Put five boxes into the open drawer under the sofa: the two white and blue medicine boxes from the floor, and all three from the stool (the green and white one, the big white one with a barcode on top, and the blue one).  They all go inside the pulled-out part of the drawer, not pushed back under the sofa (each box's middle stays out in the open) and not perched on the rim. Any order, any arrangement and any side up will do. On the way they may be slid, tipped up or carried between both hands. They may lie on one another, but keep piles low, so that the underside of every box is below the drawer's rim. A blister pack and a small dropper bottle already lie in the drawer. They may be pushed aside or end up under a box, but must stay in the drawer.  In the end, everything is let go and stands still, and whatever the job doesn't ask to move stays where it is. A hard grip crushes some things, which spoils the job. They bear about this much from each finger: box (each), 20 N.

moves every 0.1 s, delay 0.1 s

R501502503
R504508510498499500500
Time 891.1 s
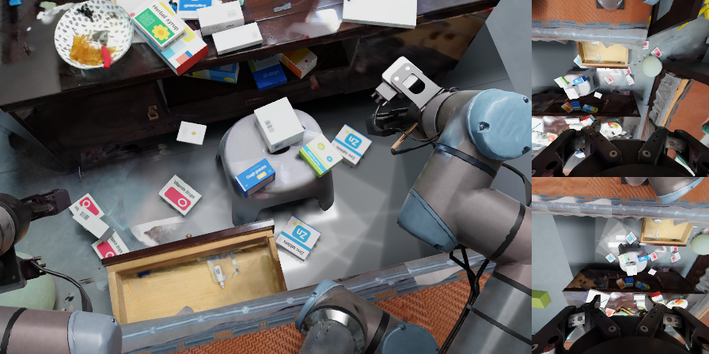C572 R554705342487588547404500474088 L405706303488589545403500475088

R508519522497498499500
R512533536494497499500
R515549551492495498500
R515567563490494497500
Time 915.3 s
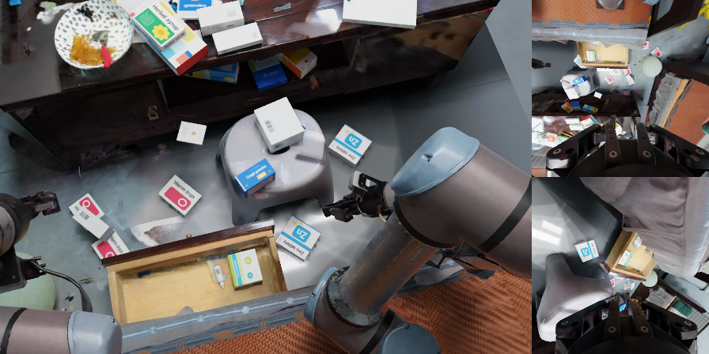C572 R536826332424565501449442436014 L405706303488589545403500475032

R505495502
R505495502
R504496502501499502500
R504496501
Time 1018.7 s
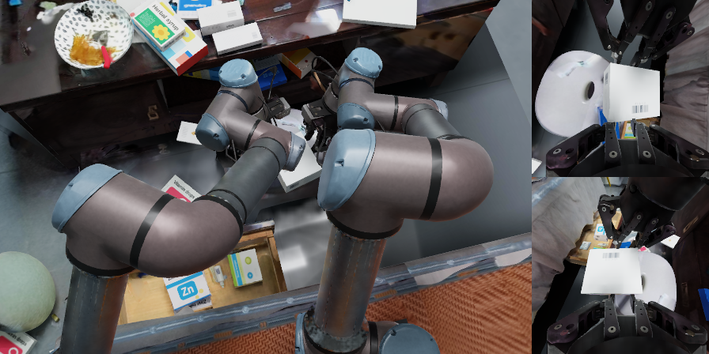C572 R526825375469592477455507589033 L501825362522593470542463417032

R492497475 L494497478500502500500
R492497476 L494497479
R492499478500502501500 L494499480
R492501479 L495500481
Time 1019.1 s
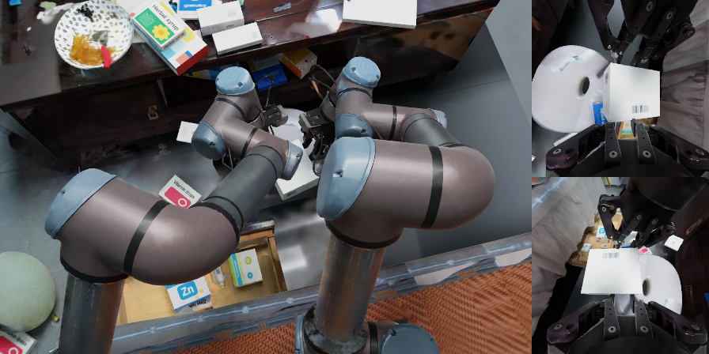C572 R525825369469592478456507590033 L499824357522593469541463417032

R493502481 L495502483500501499500
R494502482 L496502484
R494502484 L496502486500501499500
R495502485500501500500 L497502487
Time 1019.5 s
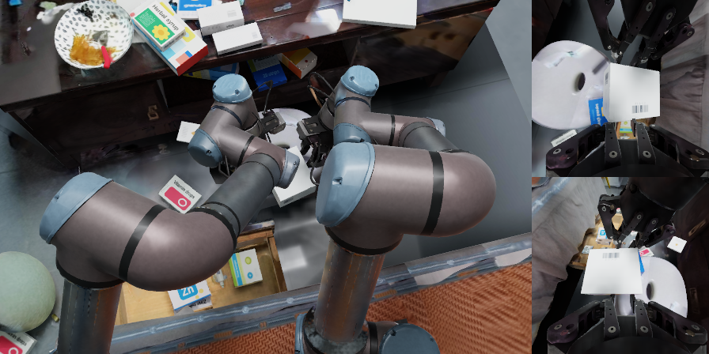C572 R523825364469592478457507590033 L498824352522593469540463416032

R495502486 L497502488
R495502487 L498502489501501500500
R496502489 L498502490
R496502490499501500500 L499502491
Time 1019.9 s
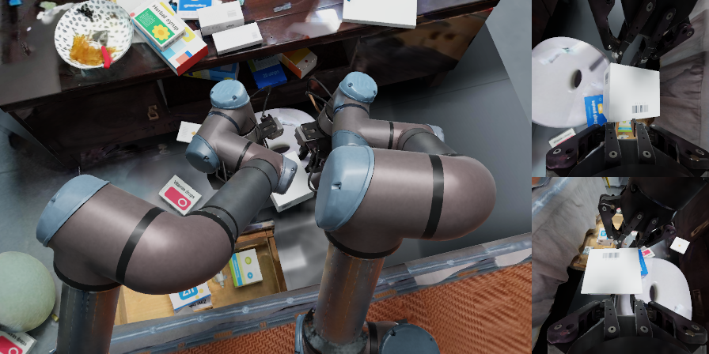C572 R522826361469592478458507590033 L497825349522593469540463416032

R497502491 L499502492
R497501492 L499501493500501500500
R497501492 L499501494
R497501493 L499501495
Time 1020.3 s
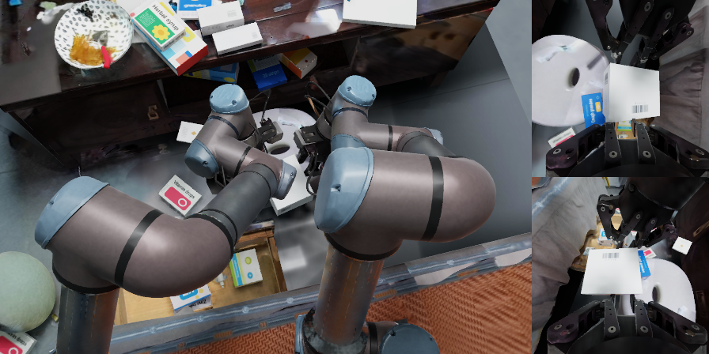C572 R522826360469592478458508591033 L496825348521593470539463416032

R497501493500501501500 L499501495
R497501494 L499501496
R497500494 L499501496
R497500495 L500500496
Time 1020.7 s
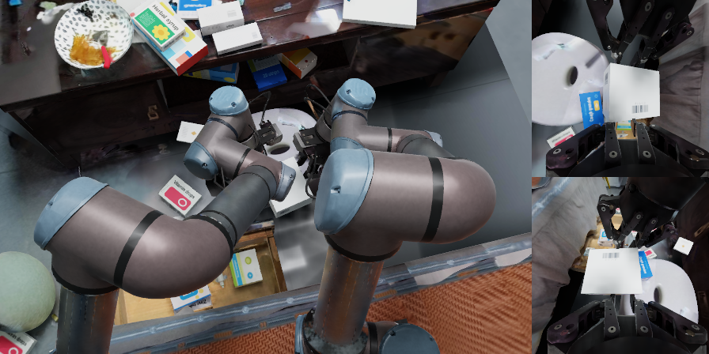C572 R521826358468592478459508591033 L495826346521593469539463416032

R498500495 L500500496
R498500495 L500500496
R498501495 L500500496
R498501495 L500501497500501499500
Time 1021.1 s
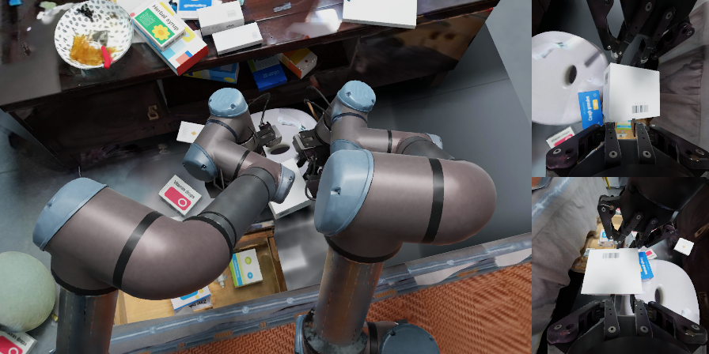C572 R521827357468592478459507591033 L495826345521593469539463416032

R498501495 L500501497
R498501495 L500501497
R497500495 L500500497
R498500496 L500500497
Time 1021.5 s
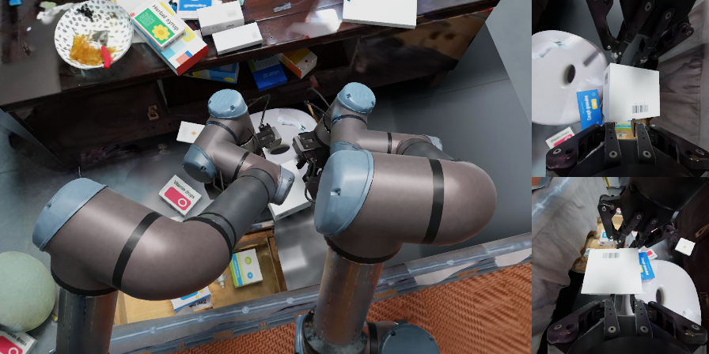C572 R521827356468592478459507591033 L495826344521593469538463415032

R498500497
R498500498
R498500499
R498500499
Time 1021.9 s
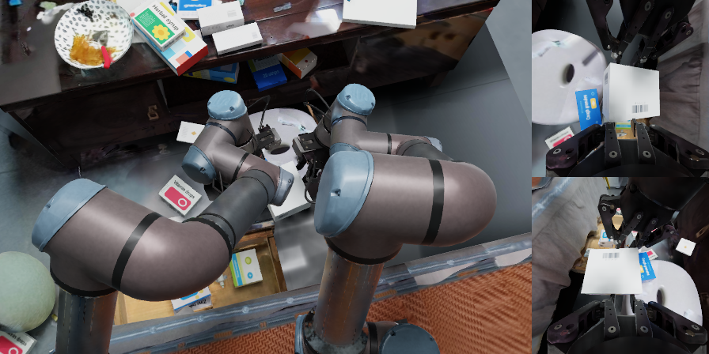C572 R521827355468592478459507591033 L495826344521593469538463415032

R498500499
R498500499
R498500499
hold
R497502493500501500500 L499502495
R496504488 L498504490500501500500
R495505483500502500500 L497506485
R494506480 L496507482500502500500
R493507478500503500500 L495507481
R493508477 L495508480500502500500
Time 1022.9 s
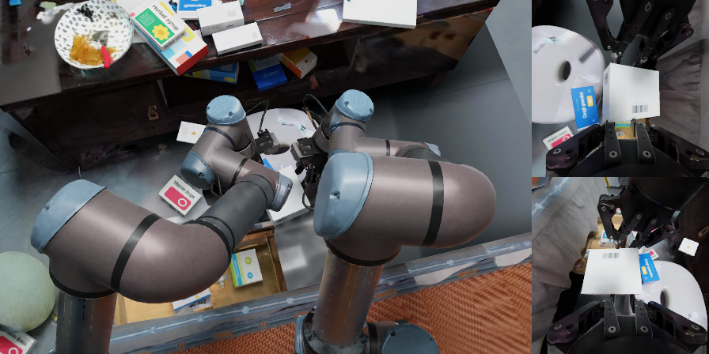C572 R520828352468592478460507591033 L494827341521593468537463415032

R493508476 L495508480500502500500
R493508477500503501500 L495508480500502500500
R493508477 L495508480501503500500
R493509477 L495509480
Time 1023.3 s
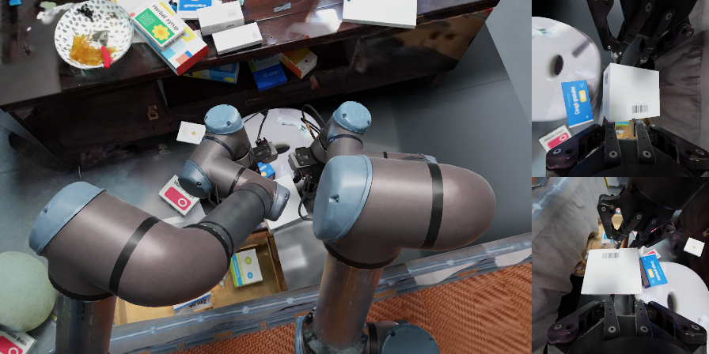C572 R519830347468592479462507592033 L492829336520593468536463414032

R493509477500502500500 L495509480
R493509477500502500500 L495510480500502499500
R493510477500503500500 L495510480500502499500
R493510477 L495510480
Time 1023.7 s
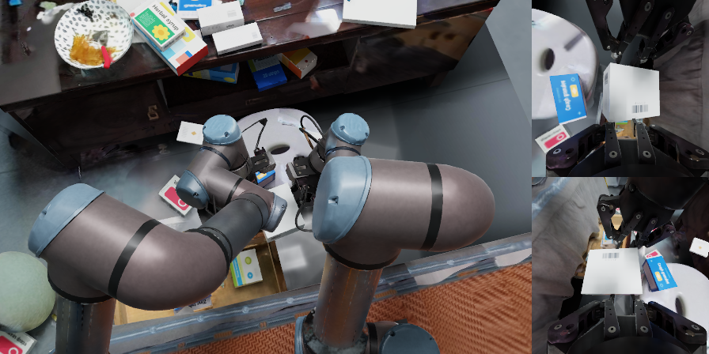C572 R517832341467592480464507593033 L491832331519593468534463414032

R494510477 L495510480500503500500
R494510477500502501500 L495510480
R493511478500502501500 L495510481
R492512478500503501500 L494511481500502500500
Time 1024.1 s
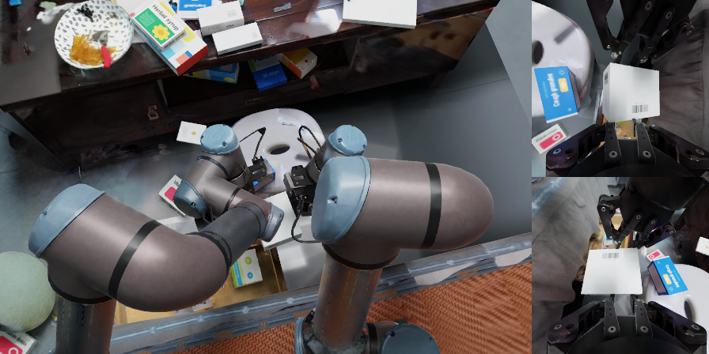C572 R516835336467592481465507594033 L489834326519593468532463413032

R492513478 L494512482
R492513478 L494512482500502499500
R492513478499502500500 L494513482
R491513478499502500500 L494514482500503499500
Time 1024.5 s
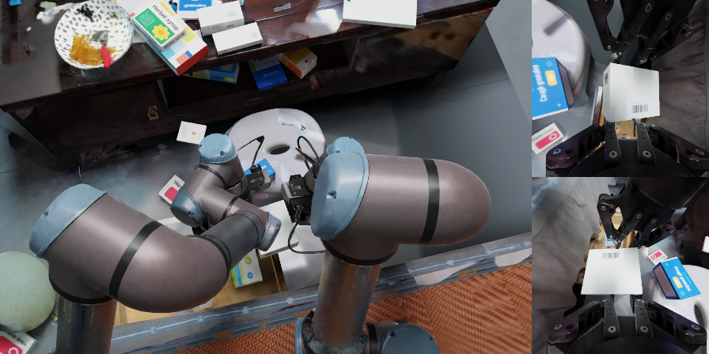C572 R514838332466592482467507594033 L487837322518593467531463412032

R491513479 L493514481
R491513479500503500500 L493514481
R493511483 L495511485
R492512484 L494512486500502500500
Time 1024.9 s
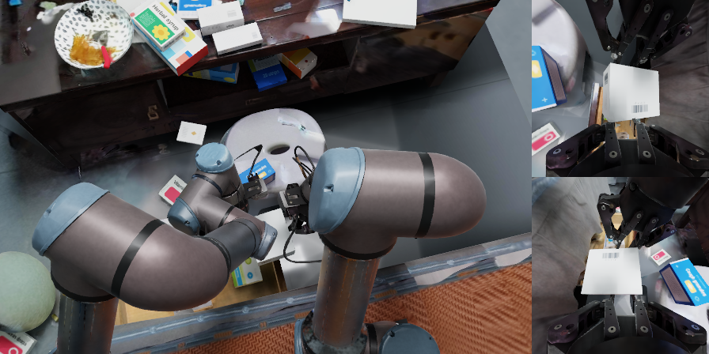C572 R513841327467592482469507595033 L486840318518593467529463412032

R492513484 L494513487
R490514484500502501500 L492515486
R490516484 L492517486500502500500
R489516483 L491517486
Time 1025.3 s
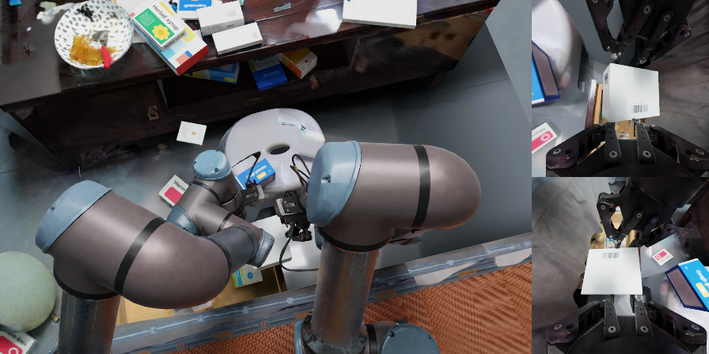C572 R511844323466593483470507595033 L484843315518593467528463411032

R489517483499502501500 L491518486
R489517483 L490518486500502500500
R488517483 L490518486
R491513487 L492514489
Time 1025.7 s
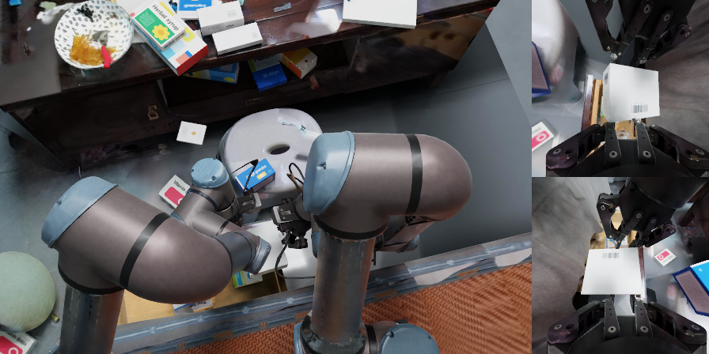C572 R509848320466592483472507596033 L481847312517593467527463411032

R490514489500502500500 L492514491
R489515490 L491515492500501500500
R488517491 L490517493
R487518491 L489519493500502500500
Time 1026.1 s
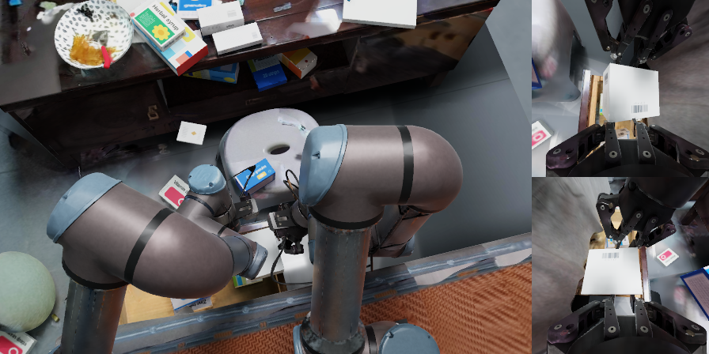C572 R506851317466592483473507596033 L479850309516593467526463411032

R487519491 L488520493
R486519492500501501500 L488521493
R486520492 L488521493
R486520492500502501500 L488521493
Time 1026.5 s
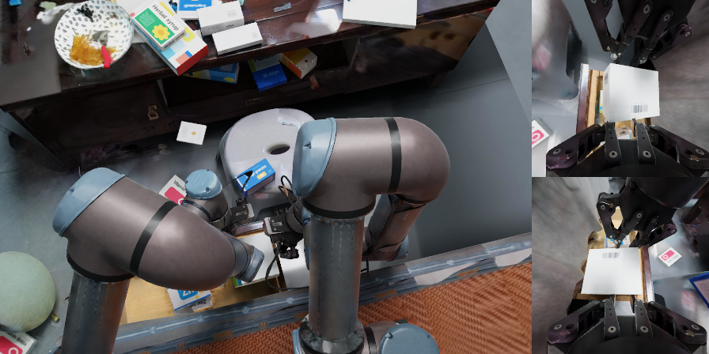C572 R504856315466593484473507596033 L476855308516593466525463410032

R486520493 L488521494
R486520493 L488521495500501499500
R486520494 L488521495
R486521495 L488522496
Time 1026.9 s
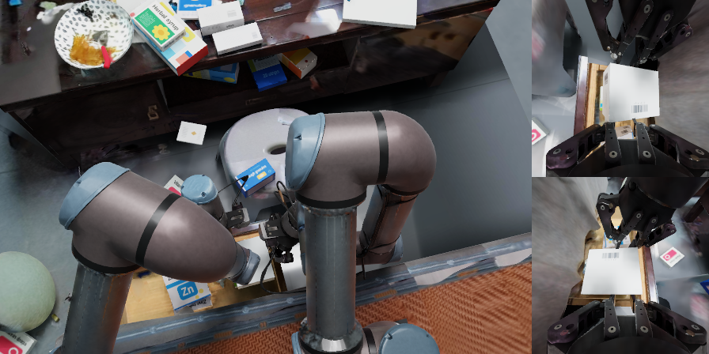C572 R501861314466593484475507596033 L473860306516593466524463410032

R486521495 L488521496
R487520495 L488521496
R487519496 L489519496
R488517496 L490518497
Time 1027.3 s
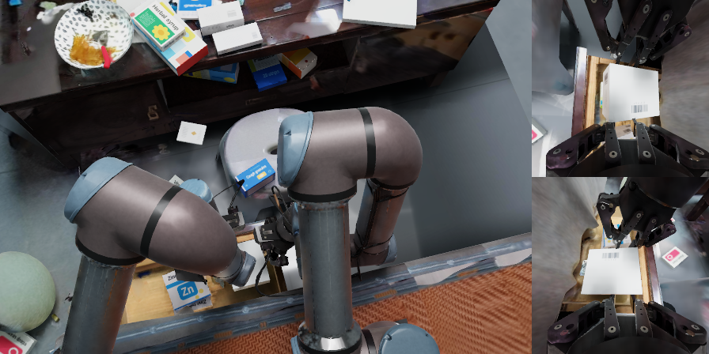C572 R498866313465592484475507597033 L470865305516593466523463410032

R489515497 L491516497
R491512497 L493513498
R493511498 L495512498
R494511498 L496512499
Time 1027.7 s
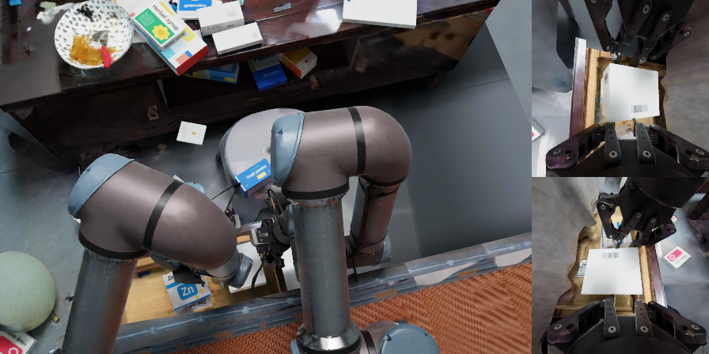C572 R496870312465592484475507597033 L468869305516593466523463410032

R495511498 L497511499
R495510499 L497511499
R496509499 L497510499
R496509499 L497510499
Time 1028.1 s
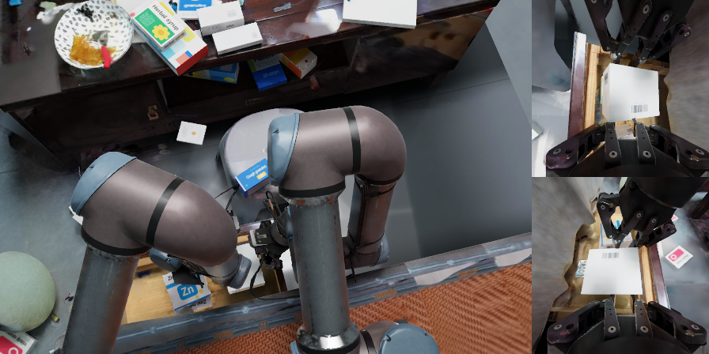C572 R495872312465592484475507597033 L467871304516593466523463410032

R496508499 L498509500
R496507499 L498508500
R496506499 L498507500
R497506499 L498507500
